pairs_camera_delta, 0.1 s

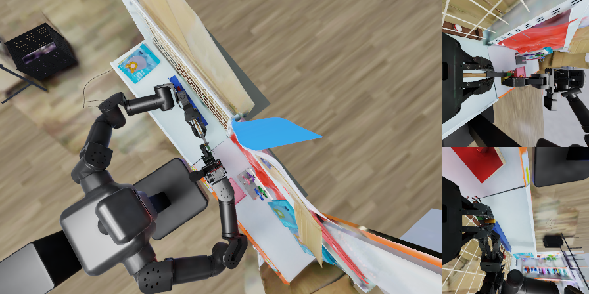R -105 -2 1078, -34 -53 78, -33 -71 -63, 14. L -106 -63 1088, 39 83 41, -89 45 -5, 16. Camera 1194, 0 -12 -99

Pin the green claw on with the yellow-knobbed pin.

R: position x=+3 y=-1 z=-1 rotation rx=+0.3 ry=+0.0 rz=+0.0 grip=+14 | L: position x=+0 y=+1 z=+0 rotation rx=+0.0 ry=+0.0 rz=+0.1 grip=-16
